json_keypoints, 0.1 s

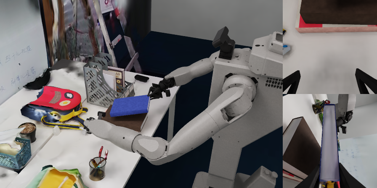R 548 -129 169, 31 95 -9, 23 2 97, 28. L 720 213 95, 6 -64 -77, -100 -10 0, 89. Base. Camera -37 1471 1360, 31 -77 -56, -93 -37 0
{"right": {"points": [510.5, -242.8, 179.9, 542.1, -129.6, 145.5, 553.0, -128.7, 192.5]}, "left": {"points": [712.1, 289.9, 186.4, 665.5, 207.6, 94.7, 773.7, 218.4, 94.4]}, "base": [0.0, 0.0, 0.000]}

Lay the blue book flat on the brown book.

{"right": {"points": [517.2, -237.9, 167.8, 549.7, -123.7, 147.6, 553.0, -122.9, 167.3]}, "left": {"points": [711.9, 290.1, 186.4, 665.0, 207.7, 94.7, 774.0, 218.6, 94.6]}}
